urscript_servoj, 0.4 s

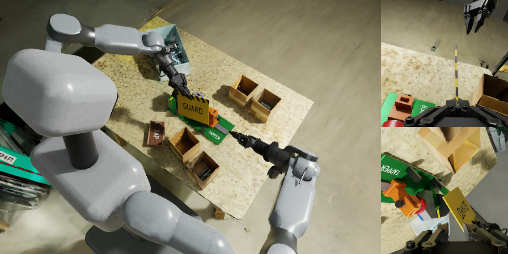R joints 34 12 -78 86 -93 36 64, 465 -214 250, 12 92 -38, -68 36 64, 23. L joints 129 50 -76 -81 -92 6 59, 498 32 241, -11 -86 -49, -95 -5 29, 3. Camera -47 -406 1143, 41 33 -85, 63 -77 0
servoj([0.5928, 0.2034, -1.3657, 1.4967, -1.6264, 0.6229, 1.1161]) # right
rq_move(190) # right
servoj([2.2439, 0.8803, -1.3351, -1.4053, -1.6114, 0.1032, 1.0220]) # left
rq_move(246) # left

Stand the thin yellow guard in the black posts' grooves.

servoj([0.5937, 0.2051, -1.3657, 1.4945, -1.6282, 0.6229, 1.1161]) # right
rq_move(186) # right
servoj([2.1789, 0.8633, -1.2953, -1.4896, -1.3168, 0.0015, 0.8756]) # left
rq_move(255) # left
